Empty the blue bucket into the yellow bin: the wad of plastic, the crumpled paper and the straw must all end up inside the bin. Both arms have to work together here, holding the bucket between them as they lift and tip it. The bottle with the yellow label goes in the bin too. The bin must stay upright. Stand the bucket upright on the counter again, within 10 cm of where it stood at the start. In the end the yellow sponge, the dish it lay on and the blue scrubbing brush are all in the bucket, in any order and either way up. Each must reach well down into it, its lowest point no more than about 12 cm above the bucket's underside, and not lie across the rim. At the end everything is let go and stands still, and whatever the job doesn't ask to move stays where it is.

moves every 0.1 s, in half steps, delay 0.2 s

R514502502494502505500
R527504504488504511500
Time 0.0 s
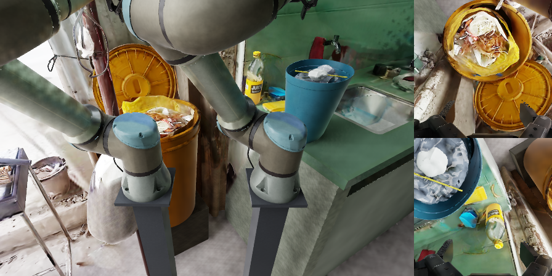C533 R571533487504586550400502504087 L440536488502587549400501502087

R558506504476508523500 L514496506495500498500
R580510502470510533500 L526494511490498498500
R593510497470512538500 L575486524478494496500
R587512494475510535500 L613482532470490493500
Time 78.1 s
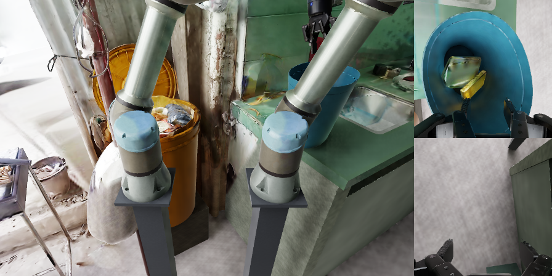C533 R715565356508600503468500595087 L601557474515594470544466417049

hold
hold
hold
hold
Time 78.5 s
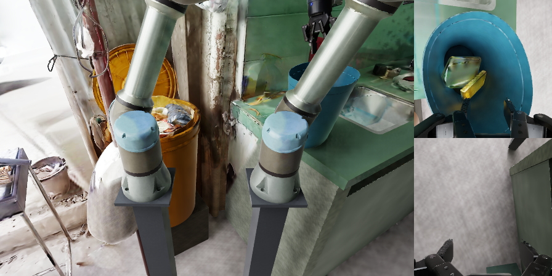C533 R715565356508600503468500595087 L601557474515594470544466417049

done
